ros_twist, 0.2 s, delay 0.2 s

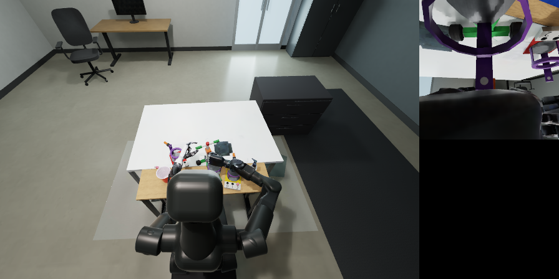R 544 -25 174, 74 34 -58, -40 92 2, 52, tips -55 87 167, -60 155 180, -50 91 113, -69 94 108, -86 95 101. L 566 65 232, 30 -93 -20, 86 17 49, 44, tips -5 113 152, -4 178 160, 16 107 102, 27 112 103, 43 113 105. Camera -95 -35 1141, 63 1 -78, 2 -100 0

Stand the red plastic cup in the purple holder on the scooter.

right_twist: {linear: {x: -0.036, y: -0.086, z: -0.007}, angular: {x: -0.01, y: -0.07, z: -0.10}}
right_gripper: {position: 0.062}
right_thumb: {thumb_x: 0.000, thumb_y: 0.000, thumb_z: 0.000}
right_index: {index_x: 0.000, index_y: 0.000, index_z: 0.000}
right_middle: {middle_x: 0.000, middle_y: 0.000, middle_z: 0.000}
right_ring: {ring_x: 0.000, ring_y: 0.000, ring_z: 0.000}
right_little: {little_x: 0.000, little_y: 0.000, little_z: 0.000}
left_twist: {linear: {x: -0.040, y: 0.080, z: -0.007}, angular: {x: 0.34, y: -0.01, z: -0.03}}
left_gripper: {position: 0.049}
left_thumb: {thumb_x: 0.000, thumb_y: 0.000, thumb_z: 0.000}
left_index: {index_x: 0.000, index_y: 0.000, index_z: 0.000}
left_middle: {middle_x: 0.000, middle_y: 0.000, middle_z: 0.000}
left_ring: {ring_x: 0.000, ring_y: 0.000, ring_z: 0.000}
left_little: {little_x: 0.000, little_y: 0.000, little_z: 0.000}
